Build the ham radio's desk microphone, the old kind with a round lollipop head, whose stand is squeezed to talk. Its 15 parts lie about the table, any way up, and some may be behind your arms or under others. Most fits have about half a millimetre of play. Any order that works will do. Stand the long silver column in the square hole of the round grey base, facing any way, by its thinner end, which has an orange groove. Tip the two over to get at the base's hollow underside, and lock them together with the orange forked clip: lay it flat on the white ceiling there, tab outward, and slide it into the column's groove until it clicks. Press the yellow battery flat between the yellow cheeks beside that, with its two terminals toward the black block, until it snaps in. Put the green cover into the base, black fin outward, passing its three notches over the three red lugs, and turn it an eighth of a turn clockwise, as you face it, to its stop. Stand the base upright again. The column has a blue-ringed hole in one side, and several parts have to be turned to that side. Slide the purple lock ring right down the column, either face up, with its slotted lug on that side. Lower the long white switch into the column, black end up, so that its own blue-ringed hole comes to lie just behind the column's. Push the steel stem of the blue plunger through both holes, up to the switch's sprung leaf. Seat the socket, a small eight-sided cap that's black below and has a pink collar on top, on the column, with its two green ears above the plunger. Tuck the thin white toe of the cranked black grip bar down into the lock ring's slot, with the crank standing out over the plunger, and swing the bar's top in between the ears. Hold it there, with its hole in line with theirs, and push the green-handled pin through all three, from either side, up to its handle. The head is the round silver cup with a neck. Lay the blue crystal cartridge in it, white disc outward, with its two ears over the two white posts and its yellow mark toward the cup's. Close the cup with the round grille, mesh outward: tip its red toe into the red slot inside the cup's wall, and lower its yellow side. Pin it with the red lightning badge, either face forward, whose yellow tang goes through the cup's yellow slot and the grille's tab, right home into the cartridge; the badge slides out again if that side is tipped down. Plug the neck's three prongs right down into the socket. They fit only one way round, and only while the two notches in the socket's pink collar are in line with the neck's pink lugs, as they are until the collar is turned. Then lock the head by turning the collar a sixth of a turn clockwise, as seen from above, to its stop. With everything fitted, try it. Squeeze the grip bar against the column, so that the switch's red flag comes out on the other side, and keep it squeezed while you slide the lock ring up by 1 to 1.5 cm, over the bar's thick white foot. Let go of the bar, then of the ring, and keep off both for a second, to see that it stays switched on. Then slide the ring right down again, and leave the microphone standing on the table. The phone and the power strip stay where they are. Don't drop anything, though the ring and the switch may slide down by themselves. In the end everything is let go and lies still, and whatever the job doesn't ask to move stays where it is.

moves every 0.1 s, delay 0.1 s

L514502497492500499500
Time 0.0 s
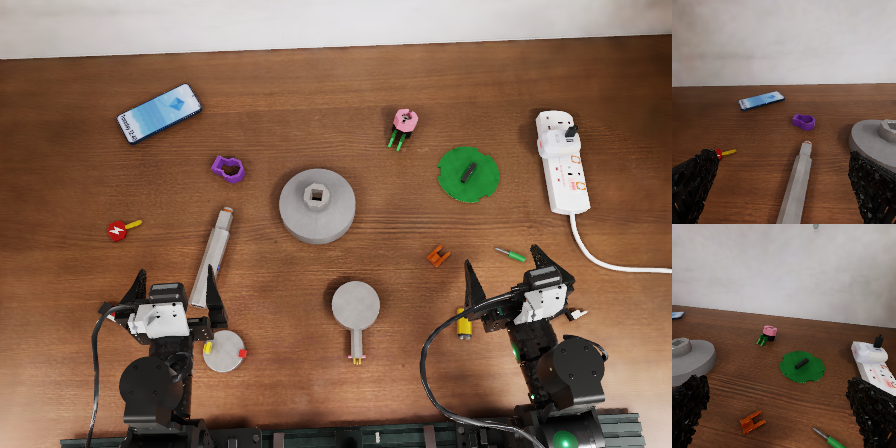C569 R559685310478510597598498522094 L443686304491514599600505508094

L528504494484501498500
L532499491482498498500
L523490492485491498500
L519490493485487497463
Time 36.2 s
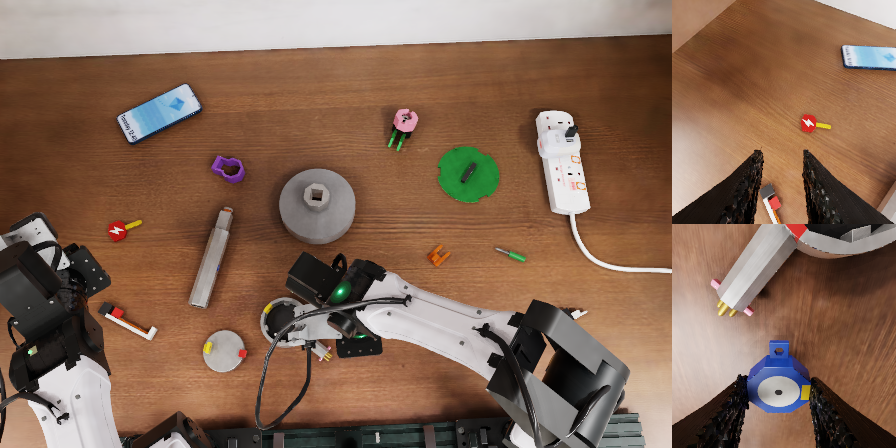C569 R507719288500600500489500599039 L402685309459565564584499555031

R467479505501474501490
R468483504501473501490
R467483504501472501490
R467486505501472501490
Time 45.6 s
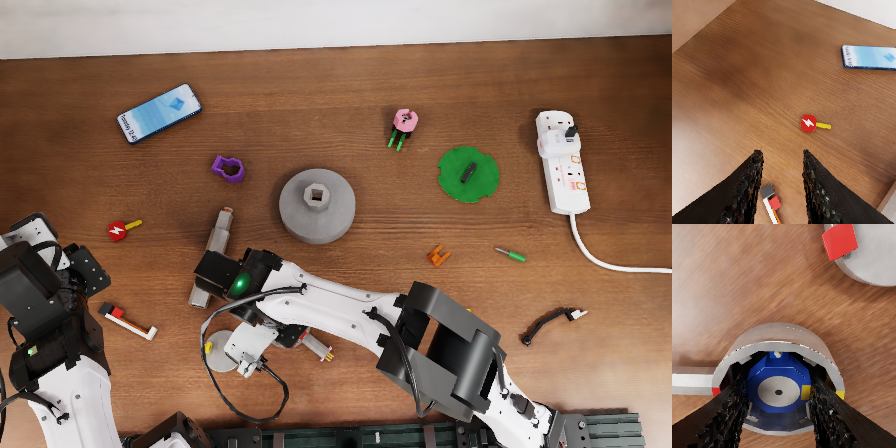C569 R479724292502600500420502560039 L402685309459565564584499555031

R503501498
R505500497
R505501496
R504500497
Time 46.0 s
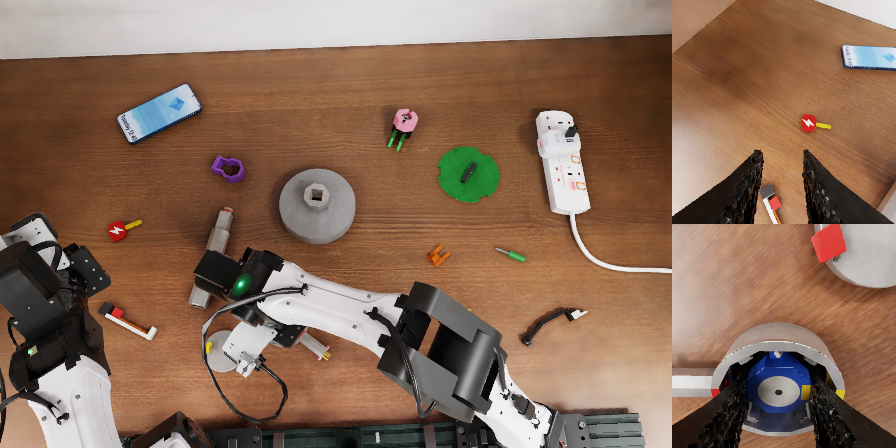C569 R478724292500600501420499560039 L402685309459565564584499555031

R504500497
R504500497
R504500497
R502500498
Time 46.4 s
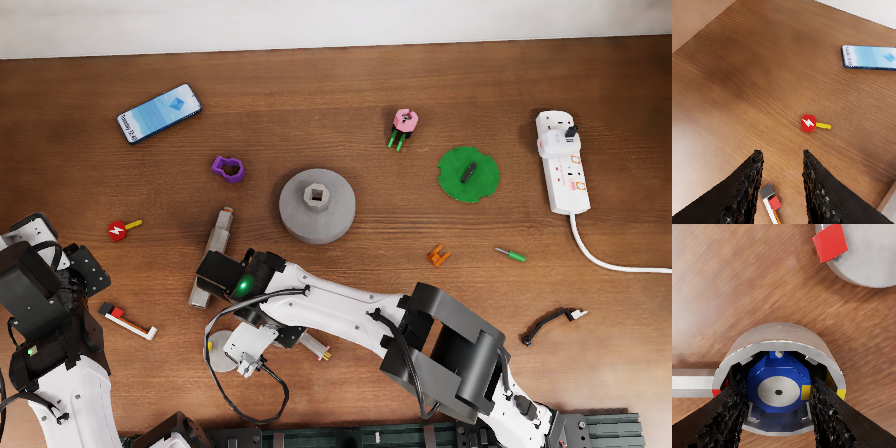C569 R478724292500600501420499560039 L402685309459565564584499555031

R501500498
hold
hold
R500500499500500500514
R500500499500500500505
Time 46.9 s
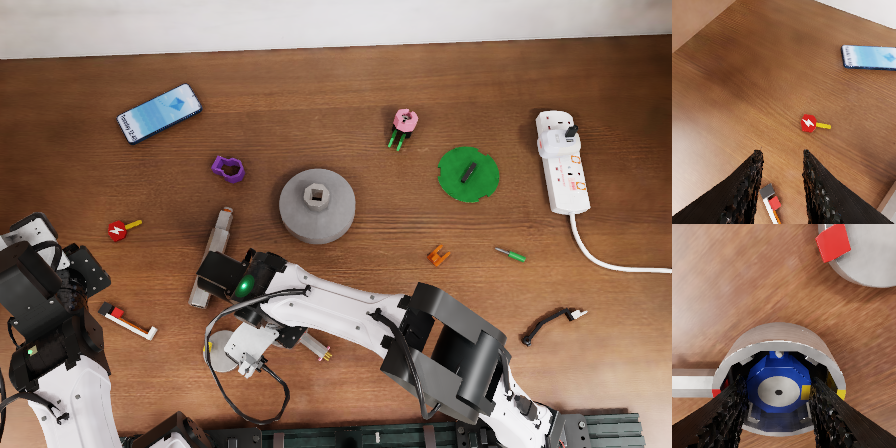C569 R478724292500600501420499560041 L402685309459565564584499555031

hold
R496497502
R492490505502500503500
R487484507502500504500
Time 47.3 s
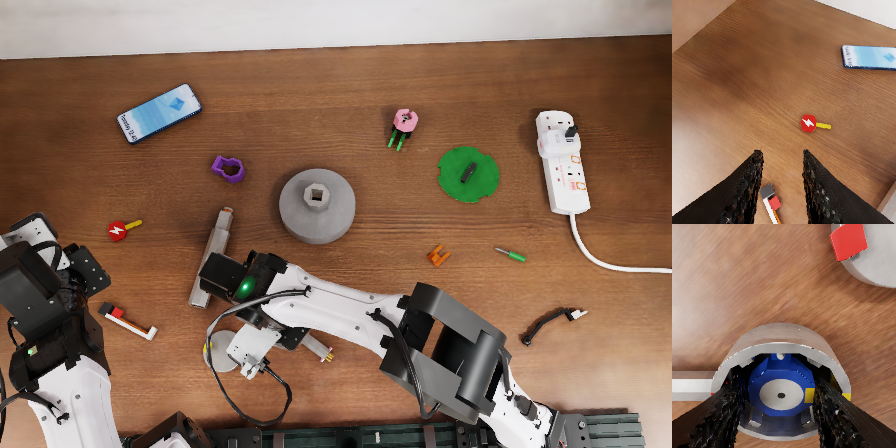C569 R479725291501600500420501560044 L402685309459565564584499555031

R488482506502500504500
R489483506502500504500
R493486504502500503500
R493484504502500503500
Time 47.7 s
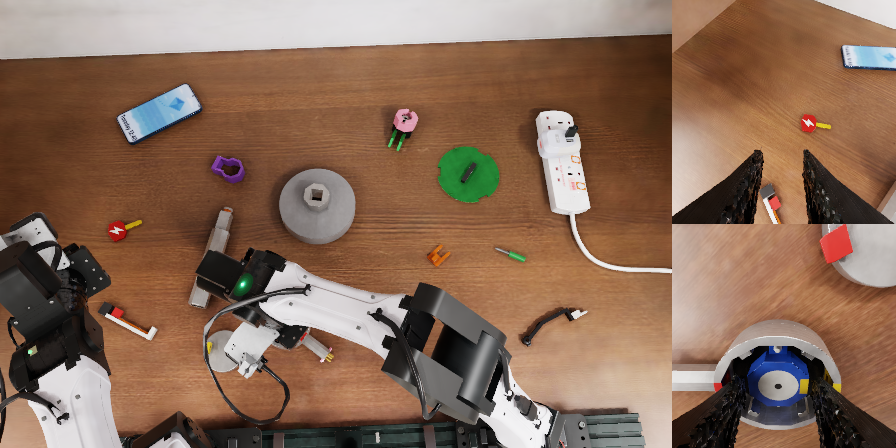C569 R479723291501600500420501560044 L402685309459565564584499555031

R495474503502500503500
R496464502502500502500
R494467504502500504500
R489473507503500506500
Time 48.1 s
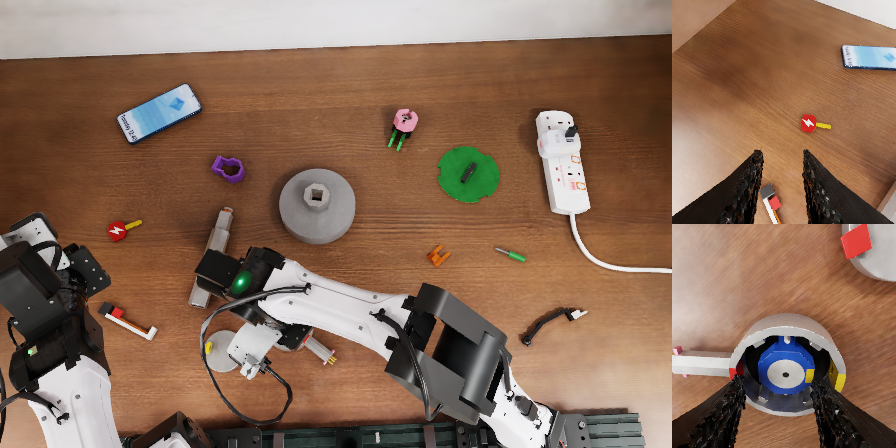C569 R481720290505600498420506560044 L402685309459565564584499555031

R489481506503500506500
R491485505503500505500
R491486505503500505500
R491486505503500505500
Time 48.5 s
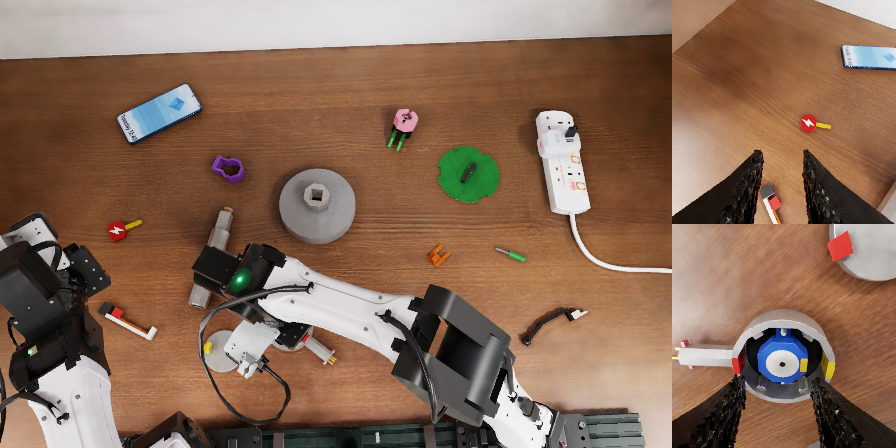C569 R481717291504600498420504560044 L402685309459565564584499555031

R492486505503500505500
R494490504502500504500
R496495502
hold
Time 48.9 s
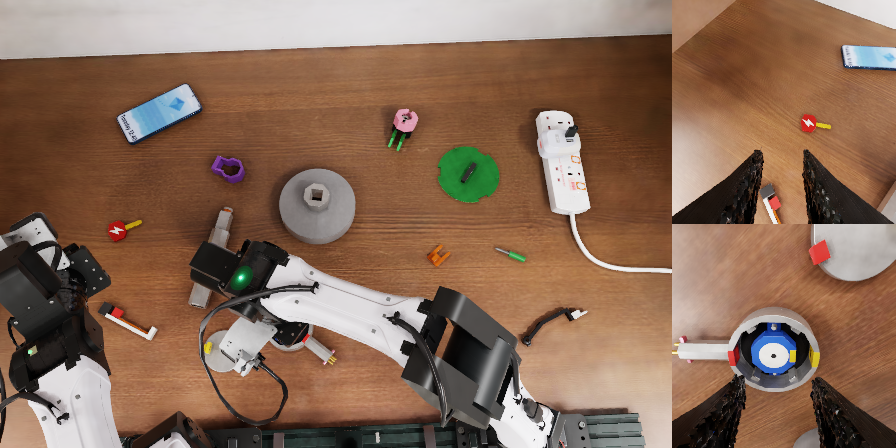C569 R479714292500600500420500560044 L402685309459565564584499555031

hold
hold
R514500506502502505500 L508504494497496495500
R527499512503503510500 L516509489493492489500
R530498508501503507500 L512503492496492492500
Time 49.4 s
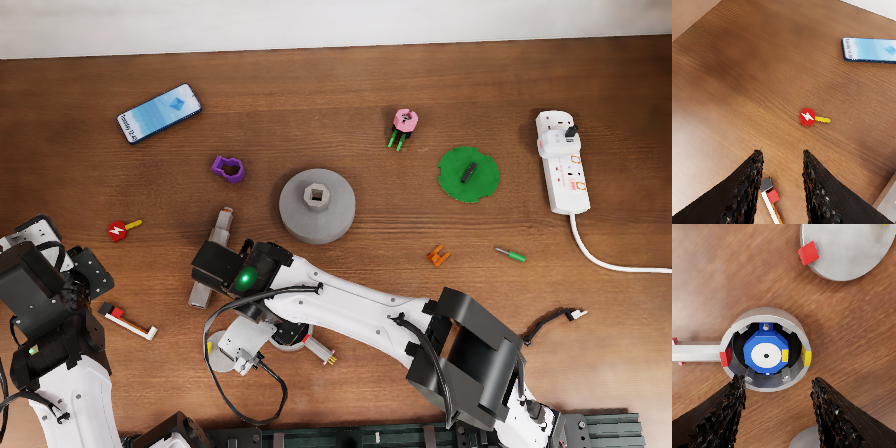C569 R479713293495600503421494560044 L404688307461570561583498555031

R529494510502502509500 L508496494498488492500
R525494510503501514500 L512499491496486489500
R529492510504501517500 L516503488494484486518
R531488513504502518500 L517504488494482485518
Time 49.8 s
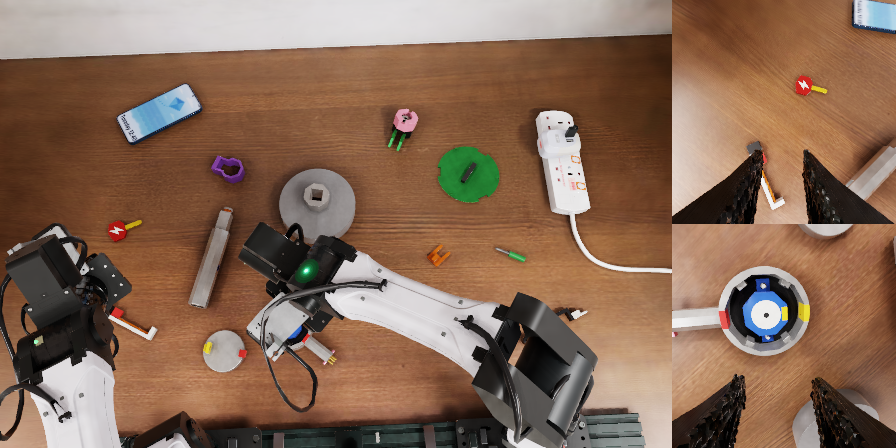C569 R486708299478597510426476563044 L411692303467580550578494562036

R530489512504501518540 L517505488493481485509
R530493510503500518540 L517505489493481485500
R530494509503500518524 L518506489493481485500
R529494508502499518505 L519507489493481485500
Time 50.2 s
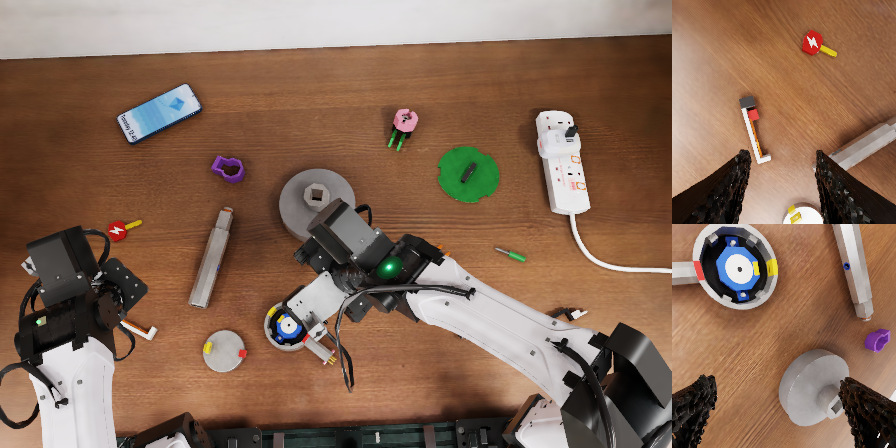C569 R495700307455587521438452563084 L419695297475591534566490574048

R527493507502499518500 L520507489493481484500
R526494507502498519500 L522507490493481483500
R526494506502498520500 L524508491493482483500
R526495505502498520500 L526508491493482482500
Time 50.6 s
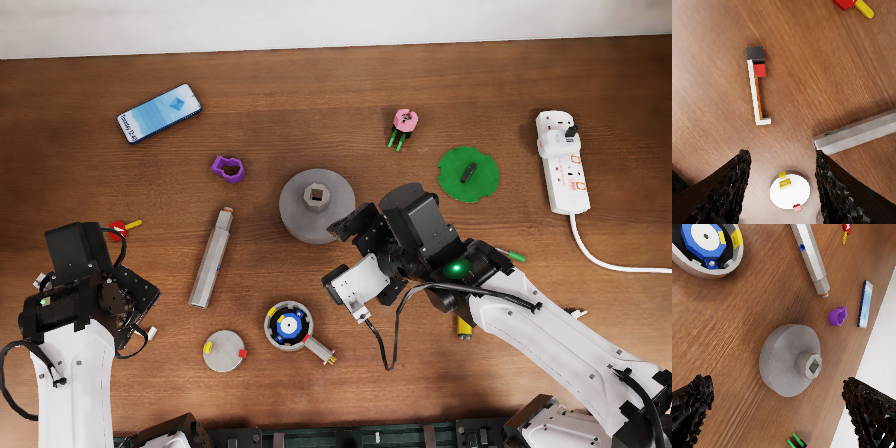C569 R504693315437571531454434559088 L425699291486597518551491586048

R525494504501497520500 L527510489492482481500
R523494504501497521500 L528511487492483481500
R522497504500497521500 L529512486491483481500
R522501503498497521500 L530514484489483480500
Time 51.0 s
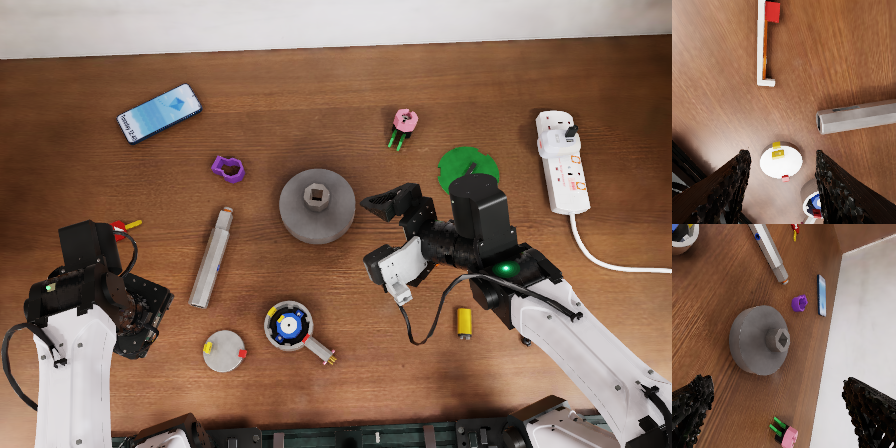C569 R514687322424551539473420553088 L433702287501600508535493594048

R513507496495496515500 L523512487491487485500
R510506494494496513500 L521512486492489487500
R508505495494497513500 L519511486493490488500
R511505498495498512500 L519512485492491488500
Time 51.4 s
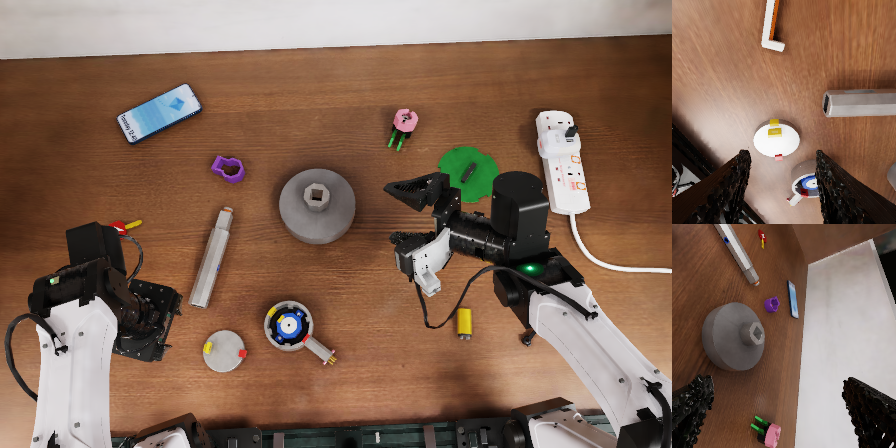C569 R520680326415532542489411545088 L439705284515599501522495598048

R509509497493498511500 L517511486492492489500
R506513495492498508500 L514509487493493491500
R503517494490499505500 L511510490495494494500
R501519493490499503500 L509512493496496495500
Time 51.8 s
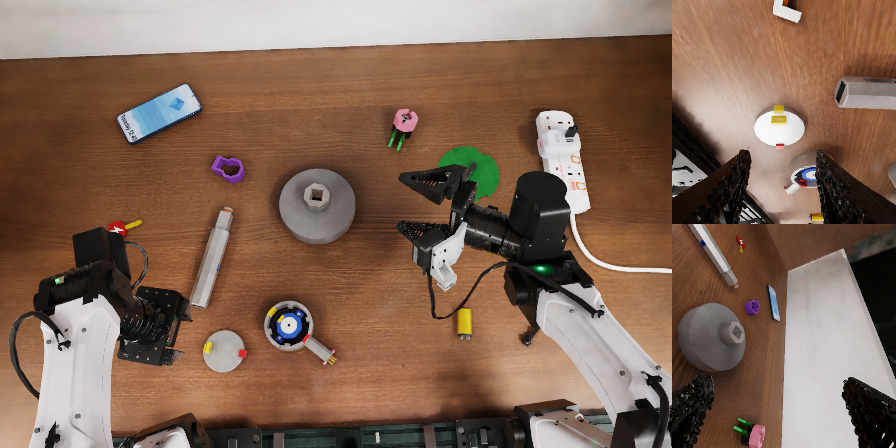C569 R523677327413524542496409542088 L442707283522598498517498599048

R501519495490500502500 L508513494497497496500
R501520495491500502500 L508513496497497497500
R502519496491500501500 L509513495497498497500
R502520496491500501500 L508512495497498497500
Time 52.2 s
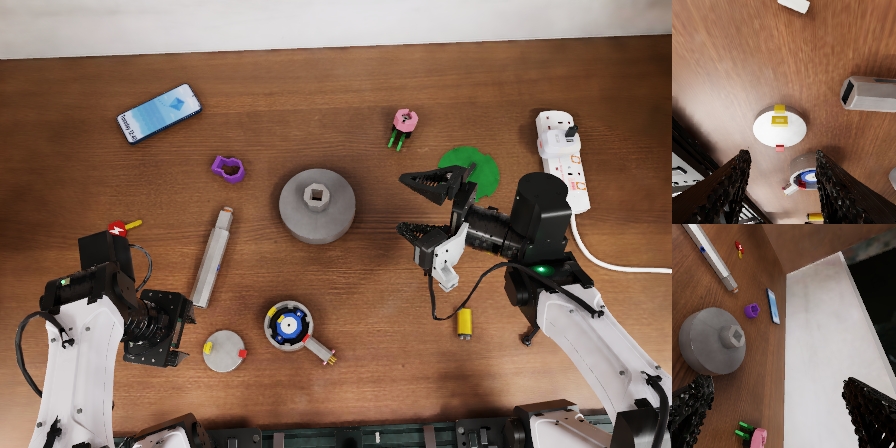C569 R523678327412523541497410544088 L443709283523597498515499599048

R501516497493500501500 L507509494497498497500
R500511497495500500500 L506507494498498497500
R500504499 L505506494498499497500
L505505494498499498500
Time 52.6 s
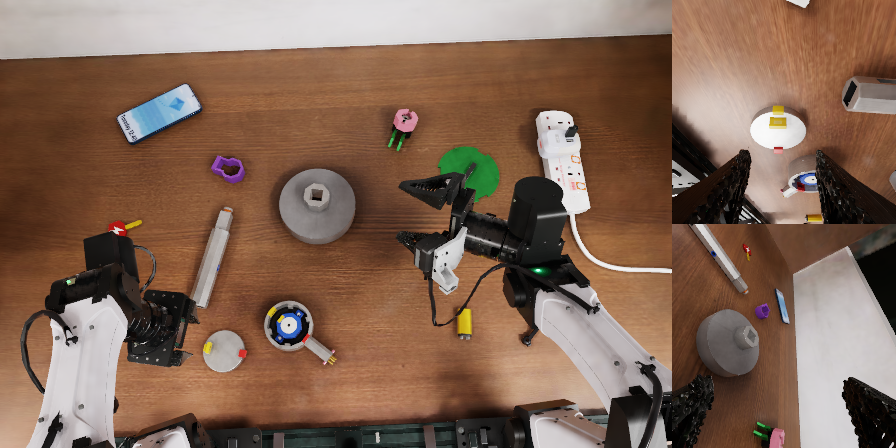C569 R523682326412525540497413550088 L444710283524597498514499599048

L504505494498499498500
L504505494498499498500
L503504496
L502502498
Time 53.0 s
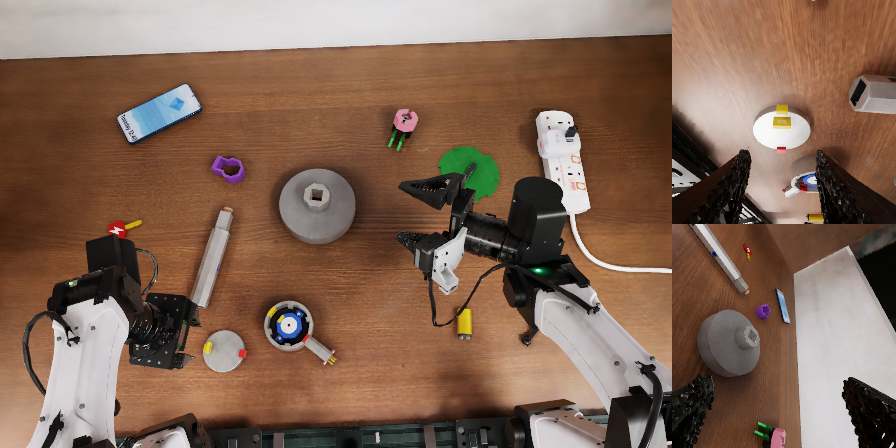C569 R523682326412526540497414550088 L445711282525597497514500599048

hold
hold
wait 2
L502508500
L505516499500501500500
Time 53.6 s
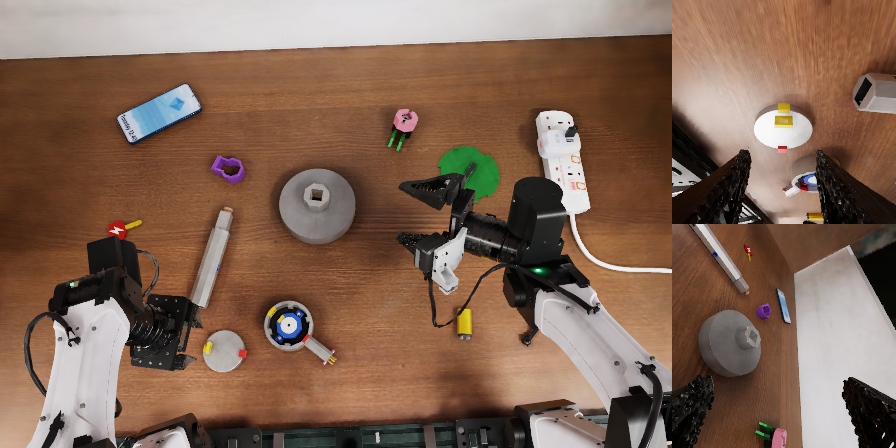C569 R523682326412526540497414551088 L445712282526597497513500599048

L505514497
L505513496
L504513499
L504513499
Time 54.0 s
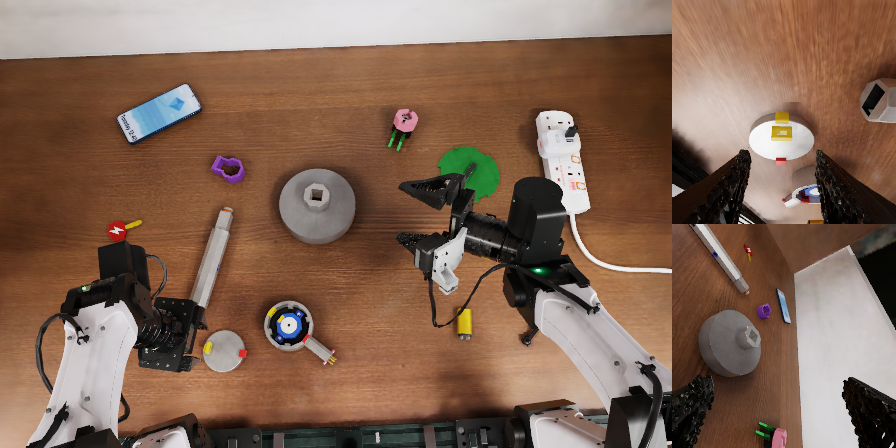C569 R523682326412526540497414551088 L447717281525597498514499599048

L503512498
L502510498
L501509498
L501507498
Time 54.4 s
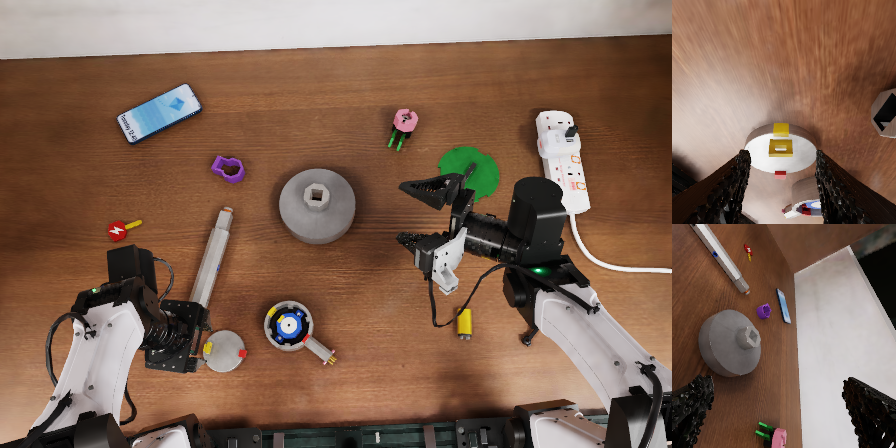C569 R523682326412526540497414550088 L447721281526597497513499599049

L501508499
L501508499
L501507498
L500504498
